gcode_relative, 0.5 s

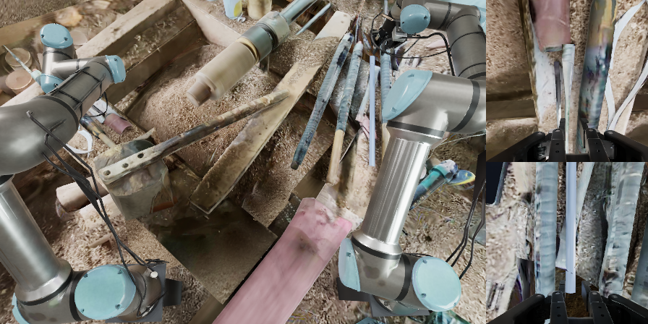R 849 -491 95, 6 2 -100, 19 98 3, 27. L 686 672 93, 10 34 -94, -76 63 15, 23. Camera -17 48 968, 42 1 -91, -2 -100 -2

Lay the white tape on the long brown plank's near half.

T1 G91 G1 X23.9 Y-2.9 Z-46.9 A-1.3 B0.1 C-0.5 S27.4
T2 G91 G1 X0.0 Y0.0 Z0.0 A0.0 B0.0 C0.0 S23.1
